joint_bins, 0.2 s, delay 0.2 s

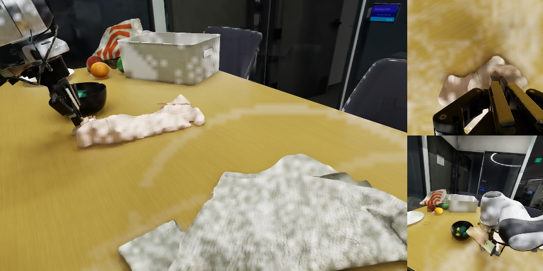R joints 6 29 36 -113 -43 130 116, 495 354 44, 17 -17 -97, 73 68 1, 9. Camera 164 -322 338, 70 54 -47, 60 -80 -3

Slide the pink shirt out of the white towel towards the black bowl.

129 127 127 128 129 128 128 0
